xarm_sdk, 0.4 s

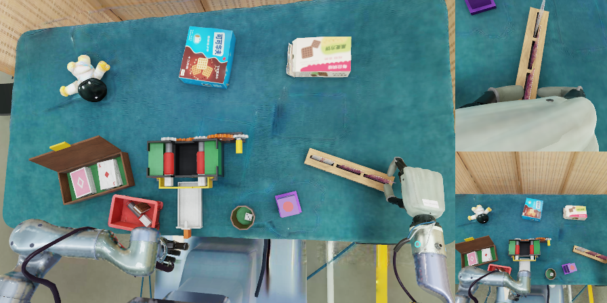R 353 -497 99, 21 48 -85, 97 -19 14, 17, tips -4 98 109, -20 124 138, -25 92 89, -46 87 89, -60 89 72. L 156 29 43, 28 -64 -72, -11 72 -68, 0, tips 19 96 101, 46 113 126, 43 85 81, 56 87 66, 71 88 55. Camera 342 -253 906, 10 19 -98, 1 -98 -19
right.set_servo_cartesian([352.5, -496.5, 98.9, 170.9, -30.7, 83.9])
right.set_gripper_position(139)
right.move_thumb(-4.4, 97.6, 109.3)
right.move_index(-19.6, 124.5, 137.8)
right.move_middle(-25.0, 91.5, 89.2)
right.move_ring(-45.7, 87.1, 88.7)
right.move_little(-59.6, 88.8, 71.6)
left.set_servo_cartesian([155.8, 29.0, 42.7, -136.6, 7.3, -164.2])
left.set_gripper_position(0)
left.move_thumb(19.4, 96.3, 100.6)
left.move_index(46.1, 112.9, 126.4)
left.move_middle(43.3, 85.2, 81.3)
left.move_ring(55.8, 87.1, 66.1)
left.move_little(71.4, 87.6, 55.4)

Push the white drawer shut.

right.set_servo_cartesian([352.5, -496.6, 98.9, 170.9, -30.7, 83.9])
right.set_gripper_position(126)
right.move_thumb(-4.4, 97.6, 109.6)
right.move_index(-19.6, 124.6, 137.9)
right.move_middle(-25.0, 91.5, 89.1)
left.set_servo_cartesian([156.8, 28.7, 39.1, -136.6, 7.3, -164.1])
left.move_index(46.1, 112.8, 126.4)
